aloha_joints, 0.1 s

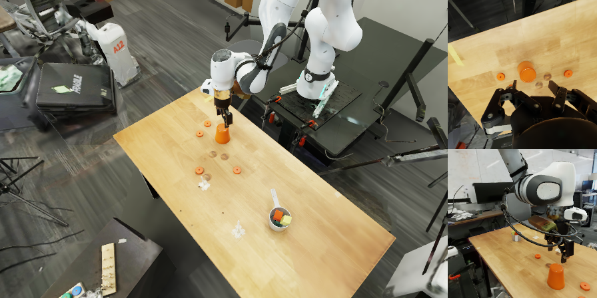R joints -1 20 -9 -133 9 153 -4, 510 -97 136, 0 2 -100, 25 97 2, 86. Camera 1015 536 1042, -37 -45 -81, -78 62 0
[-0.018, 0.356, -0.163, -2.328, 0.165, 2.677, -0.073, 0.97]

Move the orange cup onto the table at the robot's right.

[0.003, 0.349, -0.186, -2.338, 0.121, 2.685, -0.034, 0.97]
